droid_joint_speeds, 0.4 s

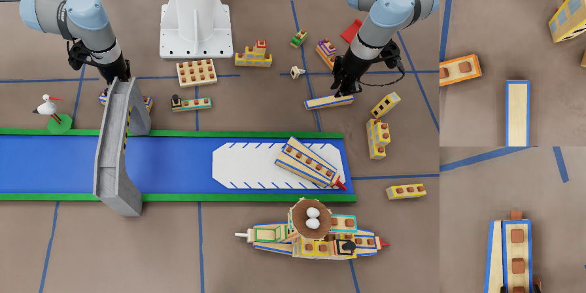R joints 23 -78 116 -85 105 180, 299 -234 41, 0 1 -100, -96 27 0, 31. L joints -36 -82 -118 -110 -115 -160, 338 436 73, 0 1 -100, 99 11 0, 30. Camera 845 -9 791, -42 7 -91, 8 100 5

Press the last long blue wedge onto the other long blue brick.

[0.00, 0.00, 0.00, 0.00, 0.00, 0.00, 1.00, 0.01, 0.03, 0.07, -0.11, 0.01, -0.01, 0.34]
